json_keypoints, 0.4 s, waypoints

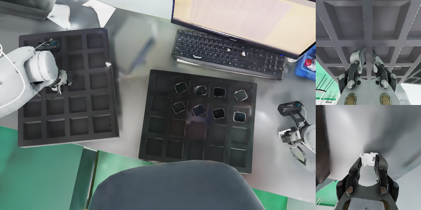R 275 -482 29, 16 2 -99, 16 -99 0, 38. L 511 308 118, 17 0 -99, 4 -100 0, 17. Camera 191 4 994, 24 -2 -97, -7 -100 0
{"right": {"points": [255.7, -484.3, 146.9, 270.6, -453.0, 28.4, 279.7, -510.6, 28.6]}, "left": {"points": [490.3, 307.3, 235.9, 511.3, 289.4, 117.7, 509.7, 326.2, 117.6]}}

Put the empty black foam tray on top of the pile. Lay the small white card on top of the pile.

{"right": {"points": [257.5, -483.2, 154.0, 273.5, -452.2, 35.8, 282.5, -507.8, 35.8]}, "left": {"points": [490.8, 308.1, 248.7, 511.8, 298.7, 130.6, 510.9, 318.7, 130.5]}}
